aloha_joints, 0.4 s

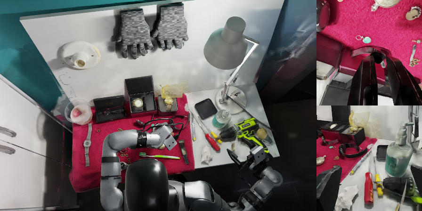R joints 21 -38 -62 2 34 22 85, 164 -348 173, 84 48 -26, 47 -88 -9, 80. L joints -108 16 -98 -1 2 44 -75, 282 -28 96, 29 16 -94, -59 81 -4, 15. Camera 3 -24 1089, 38 -3 -93, -11 -99 -2
[-1.877, 0.278, -1.713, -0.025, 0.040, 0.762, -1.317, 0.18, 0.375, -0.657, -1.087, 0.029, 0.597, 0.389, 1.482, 1.00]

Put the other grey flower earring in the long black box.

[-1.999, 0.450, -1.685, 0.251, -0.012, 0.396, -1.372, 0.00, 0.375, -0.657, -1.087, 0.029, 0.597, 0.389, 1.482, 1.00]
